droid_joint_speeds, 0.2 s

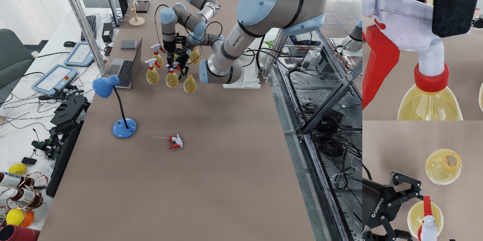R joints 32 -22 74 -101 113 250, 470 99 182, -3 2 -100, 6 100 2, 49. L joints -18 -157 -59 -54 -63 -143, 467 83 53, 43 73 -53, 86 -51 -1, 88. Camera 368 1117 1009, 3 -58 -82, -100 -3 -1

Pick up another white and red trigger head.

[0.03, 0.04, 0.08, -0.13, 0.02, -0.03, 0.44, 0.01, -0.03, -0.04, 0.07, 0.00, -0.01, 0.00]
